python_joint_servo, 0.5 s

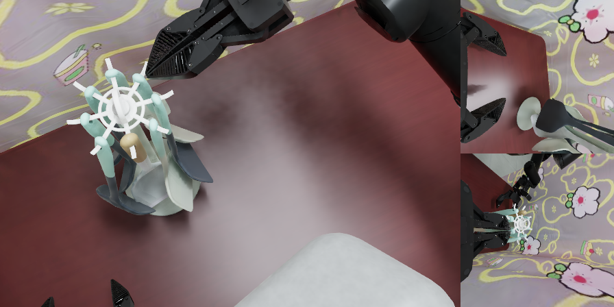R joints -40 -31 19 -115 -26 49 77, 419 -3 404, -11 93 -35, 99 12 0, 0. L joints 60 13 5 -144 11 26 1, 262 234 84, 79 -12 -60, -15 -99 -1, 92. Camera 175 15 1017, 19 -9 -98, -42 -91 0
right.servo_j([-0.700, -0.540, 0.324, -2.007, -0.446, 0.860, 1.352])
right.gripper.move(0.000)
left.servo_j([1.044, 0.236, 0.083, -2.505, 0.187, 0.454, 0.017])
left.gripper.move(0.092)

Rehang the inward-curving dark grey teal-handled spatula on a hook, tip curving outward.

right.servo_j([-0.815, -0.536, 0.393, -1.939, -0.418, 0.880, 1.398])
